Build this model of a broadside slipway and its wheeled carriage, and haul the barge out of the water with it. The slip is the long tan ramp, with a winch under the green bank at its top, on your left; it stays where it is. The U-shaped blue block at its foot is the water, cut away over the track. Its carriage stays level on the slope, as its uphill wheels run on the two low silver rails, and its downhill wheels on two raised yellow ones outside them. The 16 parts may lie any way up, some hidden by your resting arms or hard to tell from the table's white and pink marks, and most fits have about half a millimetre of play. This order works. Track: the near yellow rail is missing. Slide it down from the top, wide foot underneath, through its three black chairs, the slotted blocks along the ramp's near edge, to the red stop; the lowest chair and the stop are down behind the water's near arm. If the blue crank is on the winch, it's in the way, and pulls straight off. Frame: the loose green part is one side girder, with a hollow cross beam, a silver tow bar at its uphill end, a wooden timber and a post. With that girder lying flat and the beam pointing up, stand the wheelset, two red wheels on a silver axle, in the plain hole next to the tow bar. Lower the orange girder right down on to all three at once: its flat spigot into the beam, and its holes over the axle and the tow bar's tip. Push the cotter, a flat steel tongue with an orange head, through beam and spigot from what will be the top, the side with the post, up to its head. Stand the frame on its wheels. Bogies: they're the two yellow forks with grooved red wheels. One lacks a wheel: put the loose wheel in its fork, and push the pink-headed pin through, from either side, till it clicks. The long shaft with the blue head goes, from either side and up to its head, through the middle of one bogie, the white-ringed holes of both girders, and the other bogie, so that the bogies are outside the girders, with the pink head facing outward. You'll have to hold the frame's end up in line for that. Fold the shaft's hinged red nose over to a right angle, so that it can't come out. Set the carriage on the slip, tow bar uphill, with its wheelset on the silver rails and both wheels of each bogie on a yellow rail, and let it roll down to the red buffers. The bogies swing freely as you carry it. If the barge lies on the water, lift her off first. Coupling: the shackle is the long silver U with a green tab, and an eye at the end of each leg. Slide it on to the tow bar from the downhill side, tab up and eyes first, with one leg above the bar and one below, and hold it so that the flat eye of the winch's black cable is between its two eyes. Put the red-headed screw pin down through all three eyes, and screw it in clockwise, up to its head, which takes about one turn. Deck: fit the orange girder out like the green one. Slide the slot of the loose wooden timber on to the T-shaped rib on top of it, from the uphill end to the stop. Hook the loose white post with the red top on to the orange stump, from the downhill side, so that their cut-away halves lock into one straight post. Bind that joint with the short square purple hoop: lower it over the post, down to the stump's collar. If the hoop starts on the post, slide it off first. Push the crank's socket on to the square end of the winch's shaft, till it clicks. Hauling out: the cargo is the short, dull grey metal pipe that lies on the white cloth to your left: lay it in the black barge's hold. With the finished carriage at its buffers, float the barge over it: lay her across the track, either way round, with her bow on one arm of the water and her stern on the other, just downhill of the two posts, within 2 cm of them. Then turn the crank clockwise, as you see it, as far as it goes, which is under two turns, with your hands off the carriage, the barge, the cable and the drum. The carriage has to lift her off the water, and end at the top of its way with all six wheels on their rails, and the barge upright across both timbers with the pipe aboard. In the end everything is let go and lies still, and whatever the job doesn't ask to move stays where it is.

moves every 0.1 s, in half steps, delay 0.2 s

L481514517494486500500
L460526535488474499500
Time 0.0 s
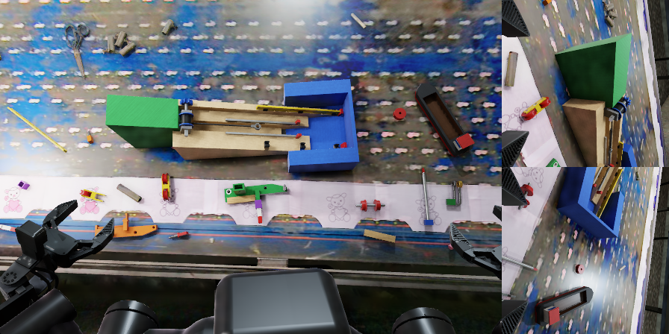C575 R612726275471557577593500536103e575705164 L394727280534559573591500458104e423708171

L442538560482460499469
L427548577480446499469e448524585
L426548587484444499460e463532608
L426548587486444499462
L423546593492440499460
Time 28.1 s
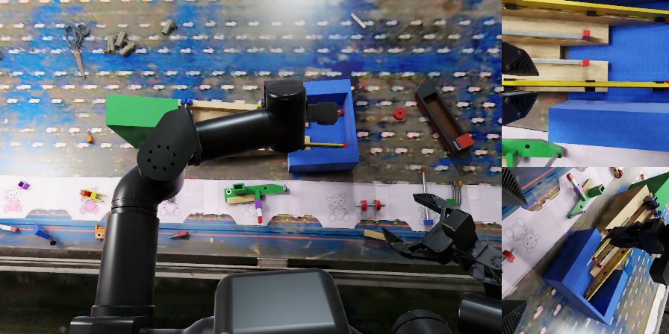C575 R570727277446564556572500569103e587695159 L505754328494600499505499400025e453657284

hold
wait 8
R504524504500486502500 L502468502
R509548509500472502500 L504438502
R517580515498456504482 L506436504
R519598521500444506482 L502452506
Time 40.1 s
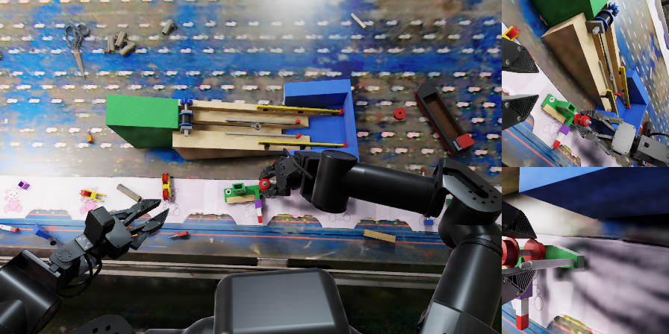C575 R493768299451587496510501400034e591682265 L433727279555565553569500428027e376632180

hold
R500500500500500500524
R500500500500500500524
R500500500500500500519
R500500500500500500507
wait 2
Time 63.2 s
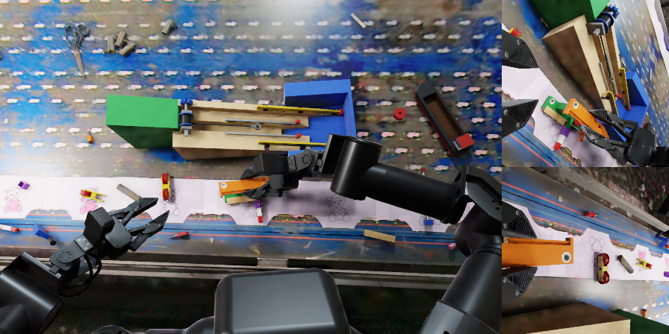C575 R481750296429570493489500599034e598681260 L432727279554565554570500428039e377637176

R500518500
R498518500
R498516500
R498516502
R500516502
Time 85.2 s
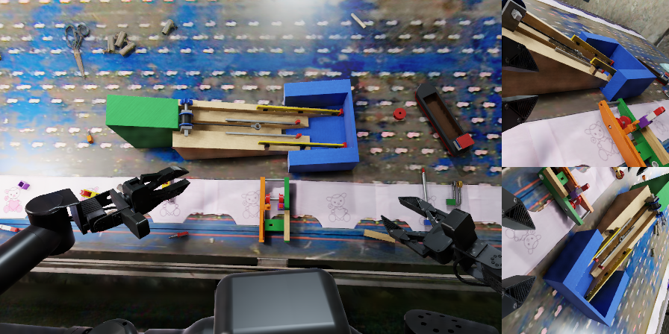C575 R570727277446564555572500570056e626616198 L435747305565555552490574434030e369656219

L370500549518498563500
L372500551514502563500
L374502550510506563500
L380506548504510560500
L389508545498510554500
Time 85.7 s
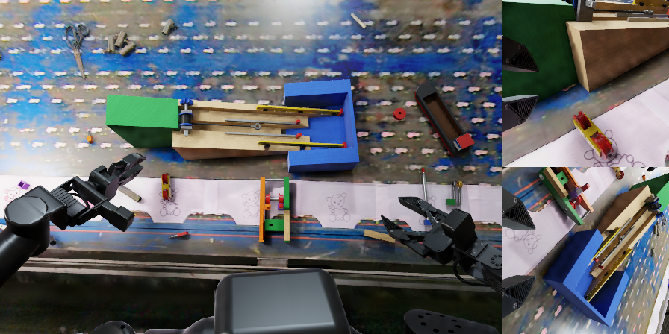C575 R570727277446564555572500570056e626616198 L401749316528574561448565445030e368650213

L391516547494514554500
L384524548492518558500
L386536550488522559500
L390548549486524559500
L423546539487518543500
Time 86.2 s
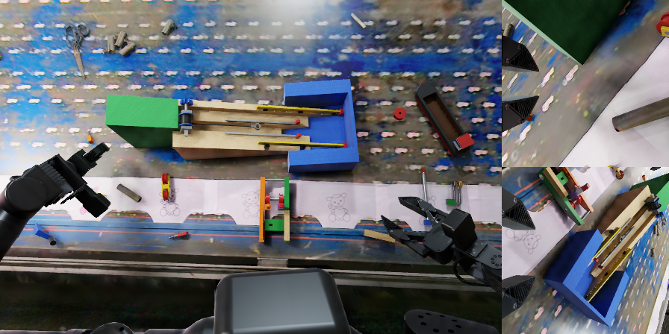C575 R570727277446564555572500570056e626616198 L370756326494584554415524453030e370654221

L456544525490514529500
L481526511495508514500
L498512502
hold
L502504498
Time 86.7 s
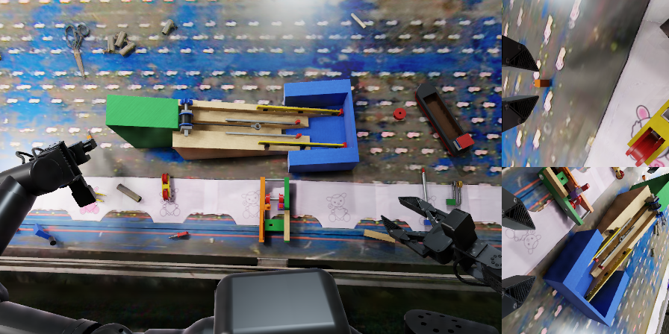C575 R570727277446564555572500570056e626616198 L358764332479584550408500462030e373660233

L502502498
L502502498
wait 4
L499522512
L494542526
L494548528
L492544524500502502500
L493532518
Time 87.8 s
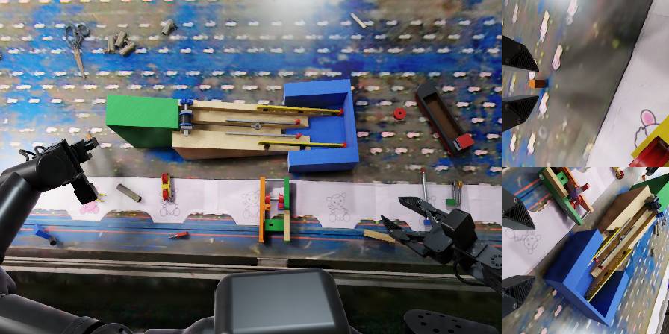C575 R570727277446564555572500570056e626616198 L358770335480584550408501462030e375662237

L495524510
L498512506
L498506502
L498500502500500500471
L498500500500500500471
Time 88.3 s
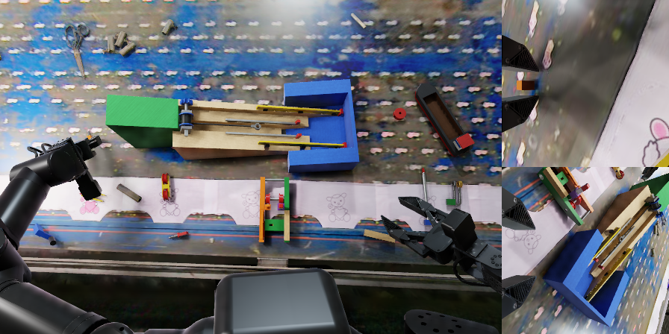C575 R570727277446564555572500570056e626616198 L357775338480584550407500463030e378666242

L498500500500500500480
L498500500500500502490
L498500500500500502490
L500500500500500500490
hold
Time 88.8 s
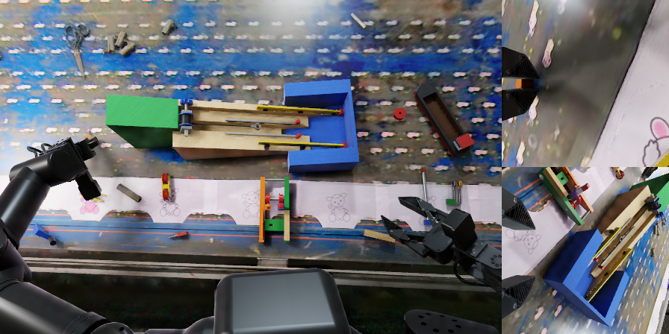C575 R570727277446564555572500570056e626616198 L357775338480584550407500463012e378665241

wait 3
L500478498
L500454494502498500490
L515426461511482489490
L533412426518468477490
L547416401518462473490
L557426394518462471490
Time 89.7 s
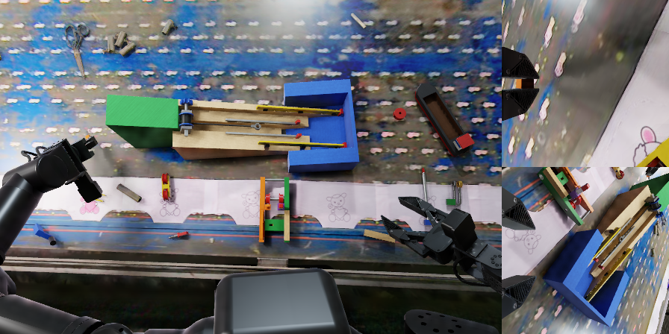C575 R570727277446564555572500570056e626616198 L362762331481583553413511452012e373658230

L573436395518466469490
L579446393516466469490
L591454400516466469490
L599458404518466467490
L609466407519470463490
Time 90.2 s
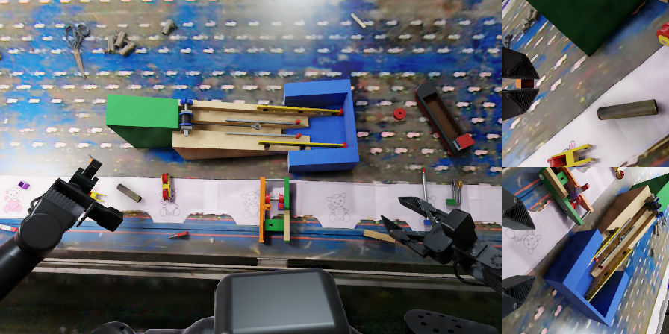C575 R570727277446564555572500570056e626616198 L380746307484577562440542432011e369646203

L612472409517472461490
L616478414515474459490
L622480418513478457490
L626486422509484455490
L625490428505488450490e513512455
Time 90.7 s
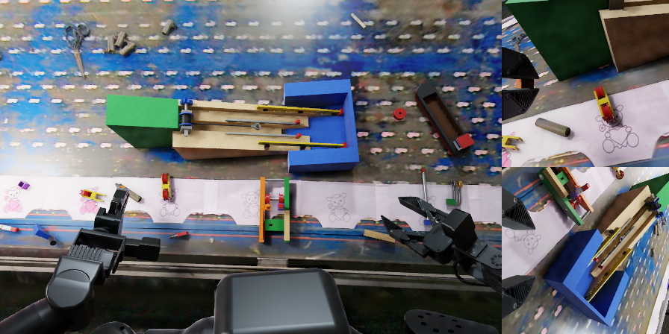C575 R570727277446564555572500570056e626616198 L409738287494570571477569431011e371642189

L625494432497496450490e518506449
L624494440493502451490
L624498446485508455490
L628506449479514458490
L631508459475518462490
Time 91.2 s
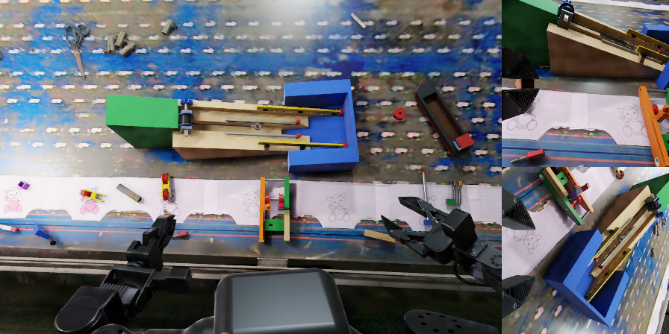C575 R570727277446564555572500570056e626616198 L442737270523570568509568427011e373645184

L637514461470522464490e479562567
L640518477470526468490e475576629
L637526491468526472490
L631536517469528478490
L628550529467530480490e564496797
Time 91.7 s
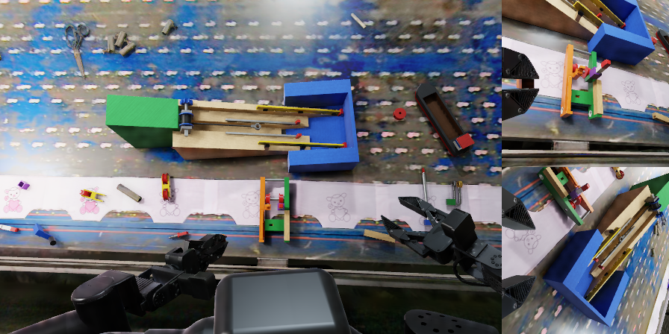C575 R570727277446564555572500570056e626616198 L475743259555573540515538409011e372654206

L609560550469528484490e583502730
L582562560473526486490
L545550541478516493490
L522538532486508497490
L513516513494504498490
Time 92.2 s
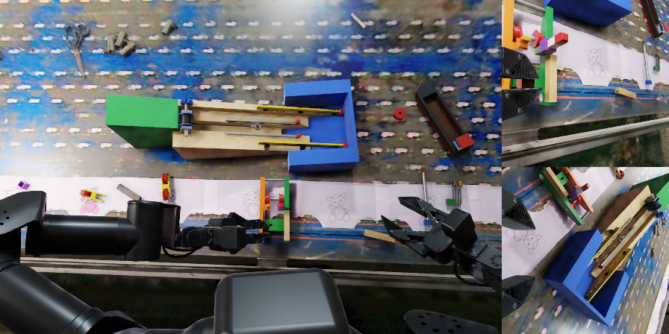C575 R570727277446564555572500570056e626616198 L497756268570571508500511401012e382658252

L504506506
hold
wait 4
L504504500
L506512500500502500490
L504510500
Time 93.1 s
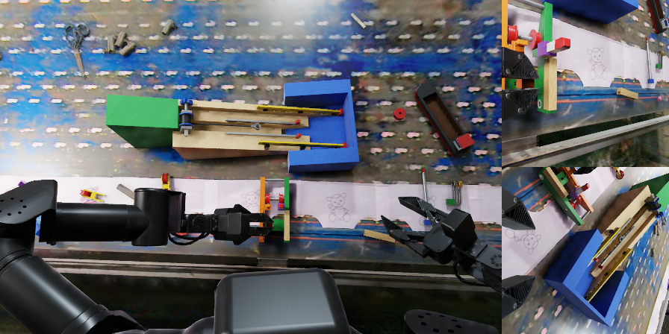C575 R570727277446564555572500570056e626616198 L499758270571570505499508400012e386660256

L502504500
hold
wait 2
L500504500
L500508500
L500506500
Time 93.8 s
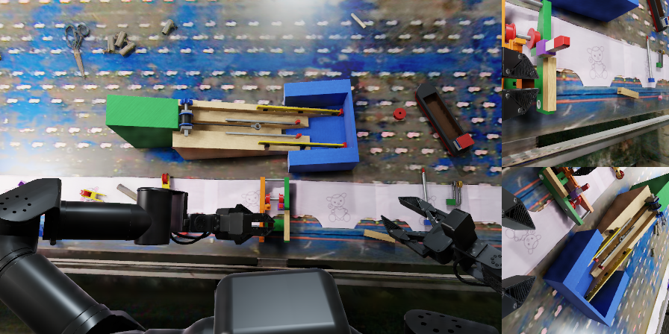C575 R570727277446564555572500570056e626616198 L499760270571570504498508400012e387660257

L500506500
L500506500
L500508500
L500508502
L500504502
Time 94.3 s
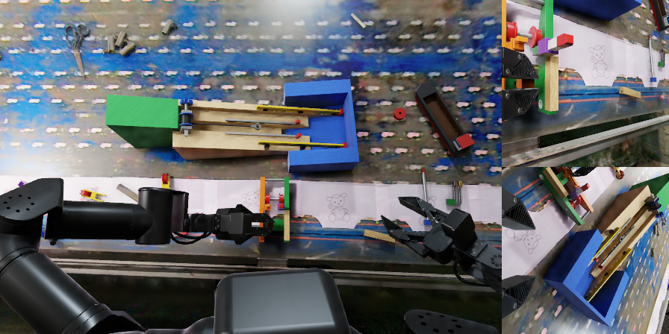C575 R570727277446564555572500570056e626616198 L499761270571570504498508400012e387661258

L500504502
L500506502
L500506500
L500506500
L500506502
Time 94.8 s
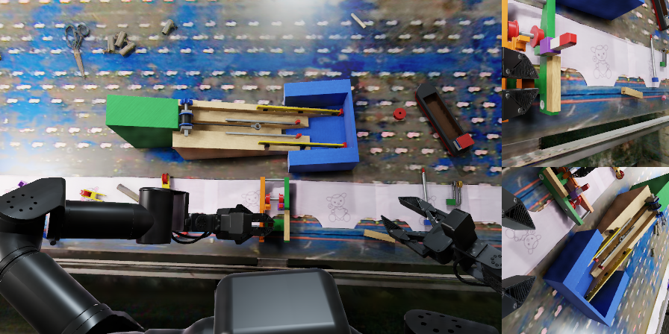C575 R570727277446564555572500570056e626616198 L499763270571570504498508400012e388662258

L500508502
L500508502
L500506500
L500506500
L500506502
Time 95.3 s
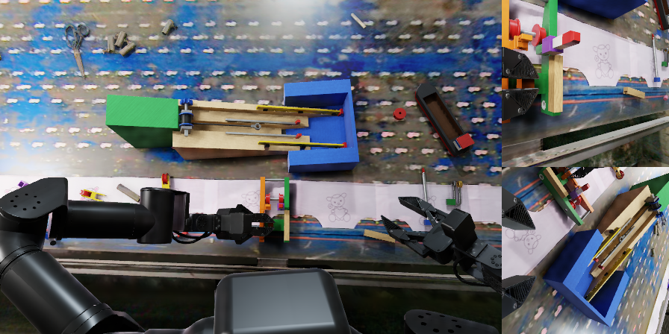C575 R570727277446564555572500570056e626616198 L499764270571570504498508400012e388663258

L500504502
L500504500
L502506500
L502508502
L500508502
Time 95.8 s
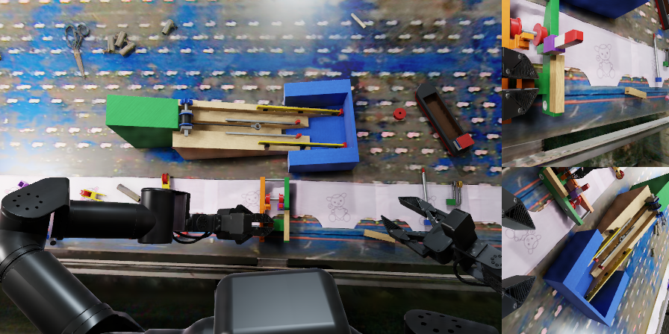C575 R570727277446564555572500570056e626616198 L499765270571570504498508400012e389664259

L498506500
L498506500
L496506500
L496506500
L496506500
L496506500
L496506500
L496506500
L496506500
L498504500500500500522
L500500500500500500522
L500500500500500500518
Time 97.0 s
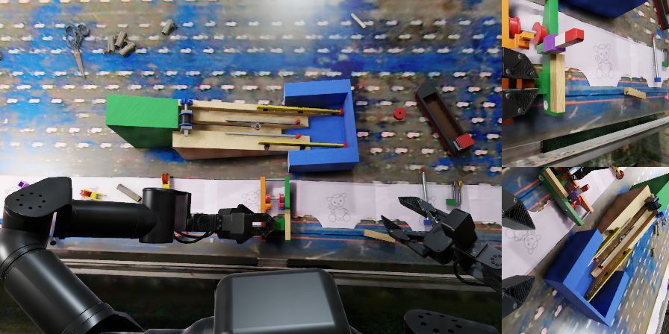C575 R570727277446564555572500570056e626616198 L500766271572570504498508400013e389664259

L500500498500500500507
hold
hold
hold
hold
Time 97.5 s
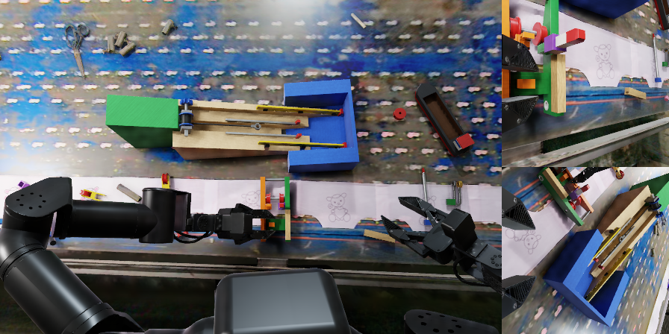C575 R570727277446564555572500570056e627619199 L500766271572570504498508400031e388663258

R510516525502508500500 L484484499
R521530552502514500500 L468468498
R530548584504522502500 L456462501
R539558611506530500500 L456460503
R538564619508532503500 L466470504
R536560619510530505500 L474478506
R540564617508530503496 L459476507498490502500
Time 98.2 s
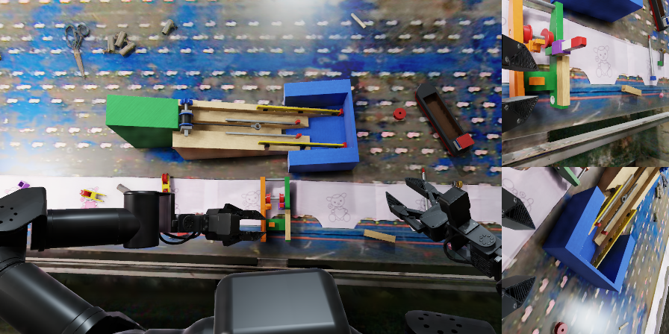C575 R580740298460562567585498552056e631635205 L492758270572570504497508400031e381658249

R540562619508530503500 L443470510498480502500
R538560621510530505495 L415456516498466500500
R540562621512530505500 L394446519496456500500
R540564619512530505500 L384440524498450498500
R540562621512532507500 L386434526500452494500
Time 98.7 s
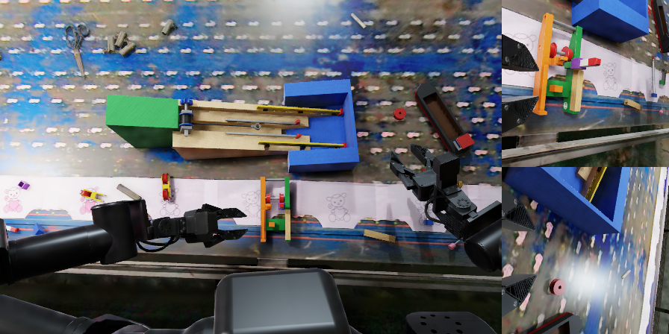C575 R591757327479556580596498527052e629662217 L475750271569571515517505402031e373655225

R530546596510524505500e452598535 L384434528501450492500
R519532569508516503500e458576521 L382436528500450494500
R514520529504510504500 L380440520499452492500
R502510506 L381442518501454490500
L403456513503462492500
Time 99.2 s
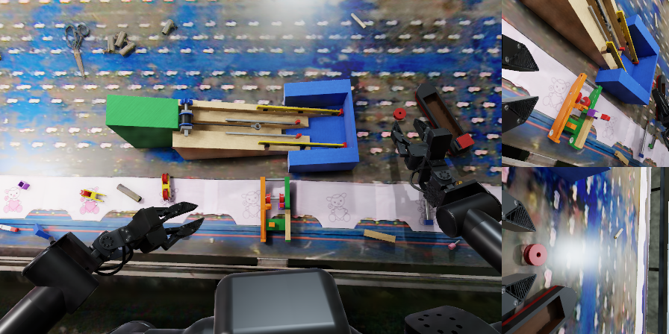C575 R599768347493550586600500509051e621682225 L448734276562568541554501416031e376657180

L429468511500472496500
L464484504500488498500
L488494501e511508489
Le506510494
hold
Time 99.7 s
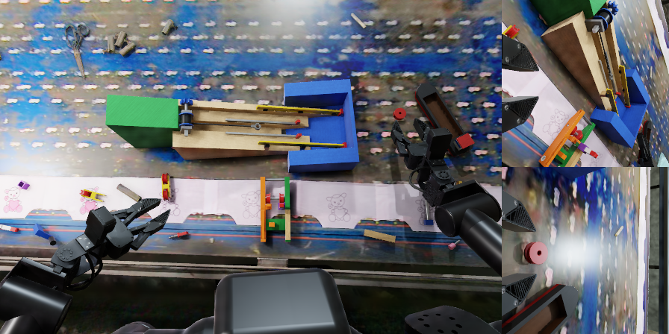C575 R599767347493550586600500508051e620683226 L433727278555565552569500428031e384656165

hold
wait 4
R499512522
R499524542502500500500
R496522552
R499518548
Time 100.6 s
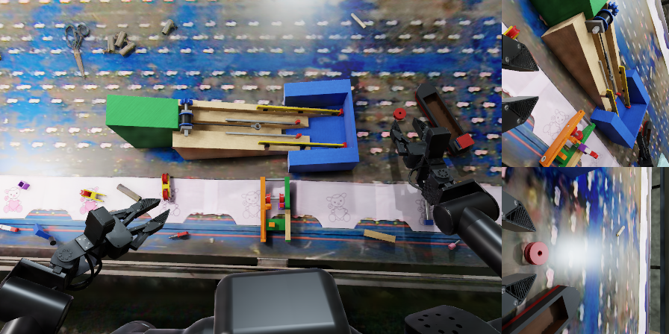C575 R598771350492550586600501509051e618685228 L433727279555565553569500428031e384657164

R500510536
R500506526
R501502514
R500498506
R500498502500500498470
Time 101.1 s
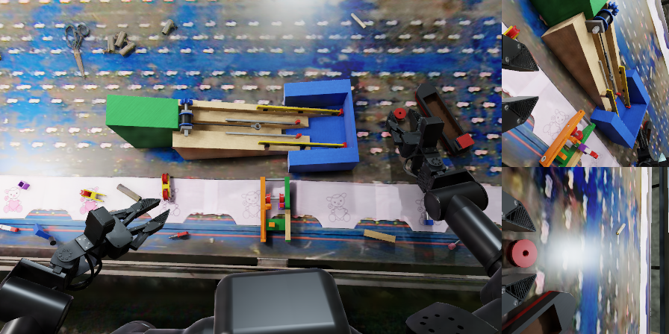C575 R598774358492549587600501508051e612691233 L433727279555565553569500428031e384657164

R500500502500500498470
R502500500500500498477
R502502498500500500488
R502502498500500500488
R502502500498500500488
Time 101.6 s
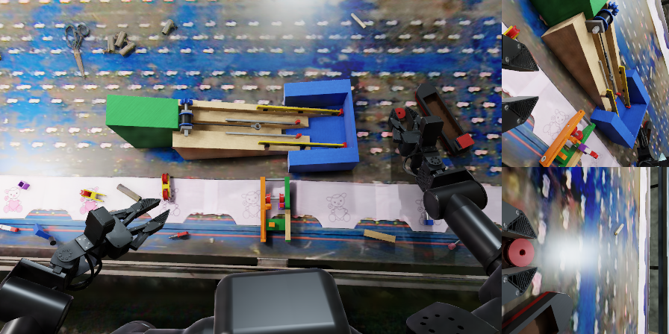C575 R598773358493548587600501508034e612691234 L433727279555565553569500428031e384657164

hold
hold
hold
hold
hold
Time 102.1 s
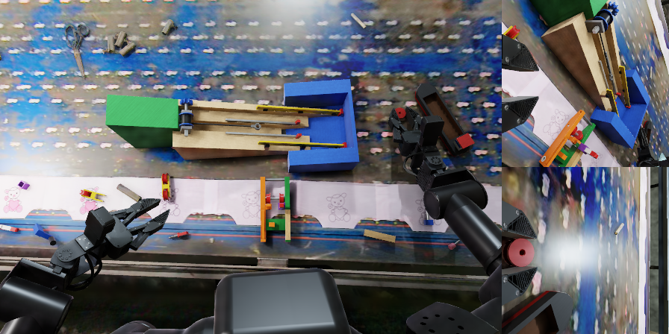C575 R598773358492549587600501508034e612690233 L433727279555565553569500428031e384657164

hold
R498480498500500498490
R498458498500498496490
R482420495505478482490
R467394490510462467490
R447390482513454459490
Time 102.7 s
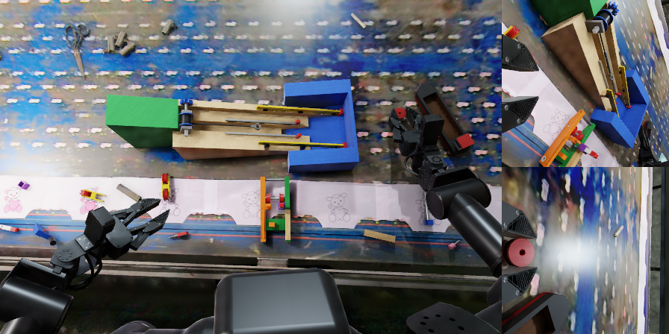C575 R596767356490550586599495515034e616685232 L433727279555565553569500428031e384657164

R432400475515454459490
R420414470517454459490
R414424466517454459490
R404436463519454459490e515474481
R400440463521454459490e509484485
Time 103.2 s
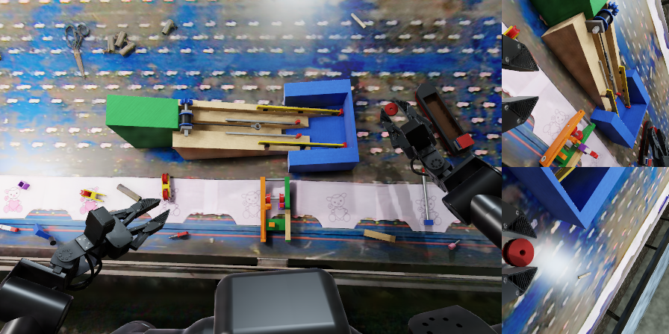C575 R578745349472547584575456549034e625671227 L433727279555565553569500428031e384657164

R395454457521456459490
R395462455521458457490
R389466454521458457490
R389468454523458459490
R385476454523458459490
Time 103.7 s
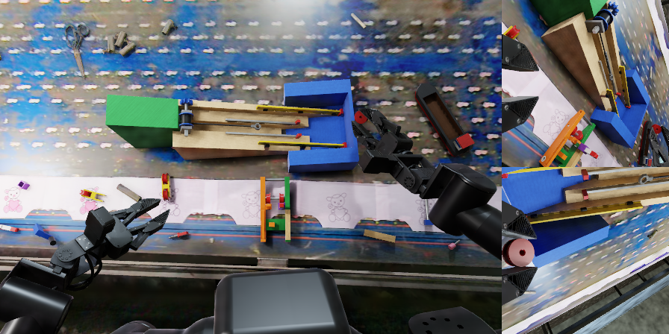C575 R553735338459546579527424559034e627668226 L433727279555565553569500428031e384657164

R383484452523458457490
R379488452521458457490
R381492452521458457490e472548528
R381496452521458457490e466552532
R383508448519460457490
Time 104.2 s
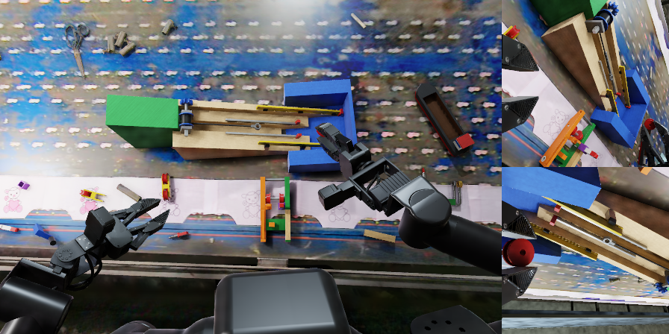C575 R526732327451550572472413541034e622673232 L433727279555565553569500428031e384657164

R381514446517458457490
R383512450519458457490
R387520456519458455490
R387526454517456453490
R391530456515454455490
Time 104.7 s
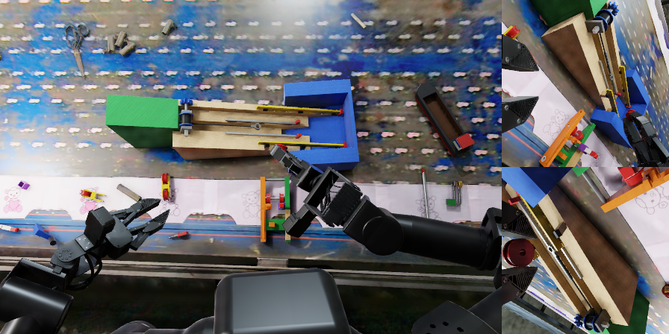C575 R499737314451560563429431510034e610683245 L433727278555565553569500428031e384657164

R392534461515454455490e409522570
R400544465515454455490e399516567
R400550463511454457490
R412564468511452457490
R416570470509450457490
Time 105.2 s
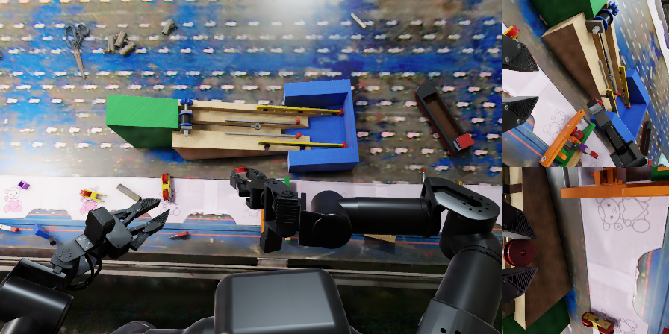C575 R474749303456574550410466471034e587687262 L433727278555565553569500428031e384657164

R433584477507450458490
R441586482507448462490
R466570492504462470490e413494512
R480546499503476480490e440504500
R490522499501490492490
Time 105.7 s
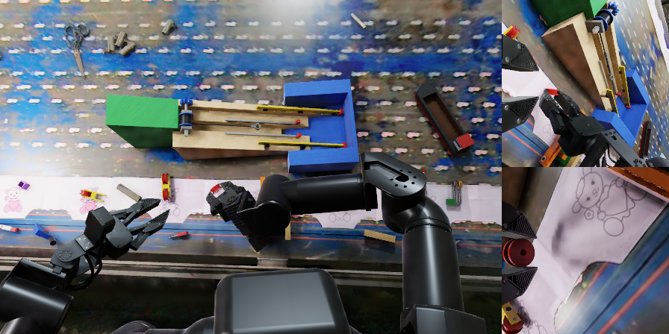C575 R458769296464586537425498434034e562683273 L433727278555565553569500428031e384657164

R494508496
hold
R498500498
R496500498
R496500498
R498500498
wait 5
R498502498
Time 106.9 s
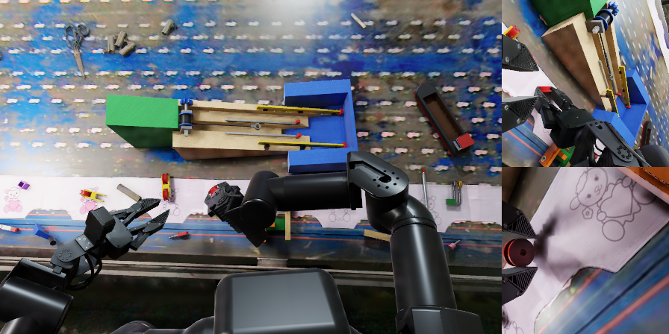C575 R457772296466587536428500431034e556684273 L433727278555565553569500428031e384657164

R498506498
R498508498
R498508498
R498508500
R498510500
R500512498e501518488
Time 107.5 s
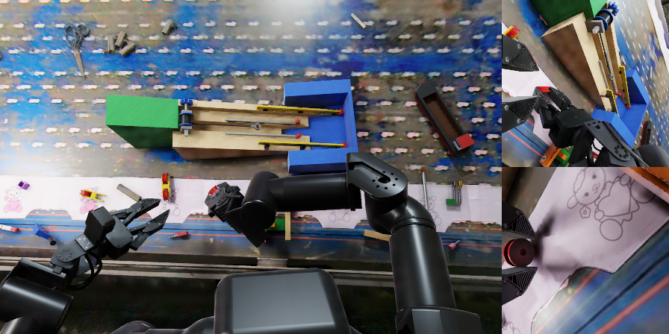C575 R457773296466587536428500431034e556685273 L433727278555565553569500428031e384657164

R500500500
R500500500500500500490
hold
hold
R502502500500500500523
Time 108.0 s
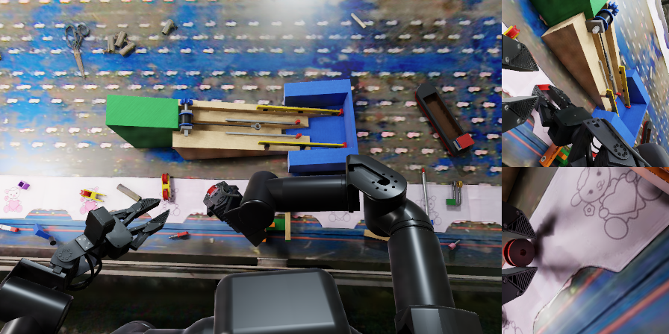C575 R456773297465586537428501430034e555686272 L433727278555565553569500428031e384657164

R502502500500500500524
R502502500500500500519
R502500500500500500508
hold
hold
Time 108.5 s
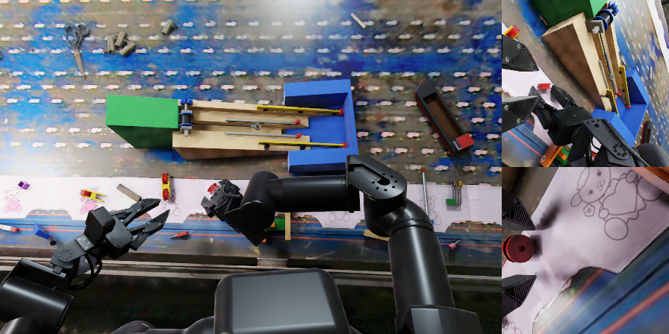C575 R456773297465586537429501430056e556686272 L433727278555565553569500428031e384657164

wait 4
R511474489
R522448477
R519446481
R513458489
R506478496
